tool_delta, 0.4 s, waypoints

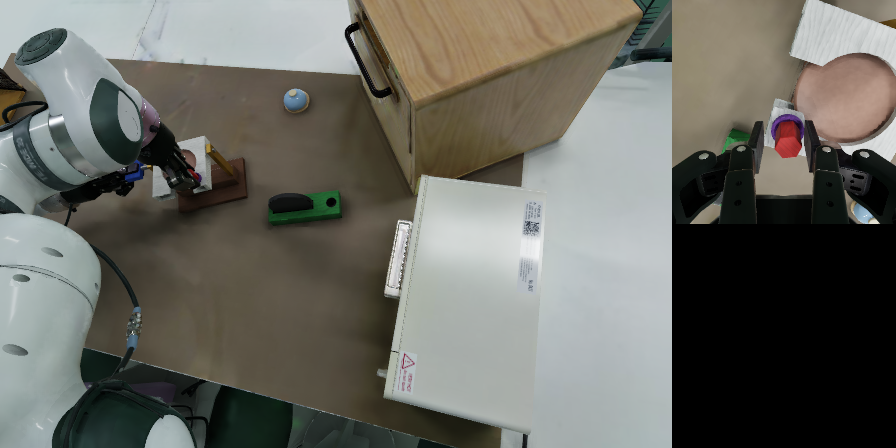R -413 633 349, 0 100 -1, -45 1 89, 36. L -568 665 393, 99 -2 17, -2 -100 1, 15. Camera 810, -17 93 34, 98 18 0

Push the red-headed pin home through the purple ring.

R502504455500500499501 L500500500500500500485
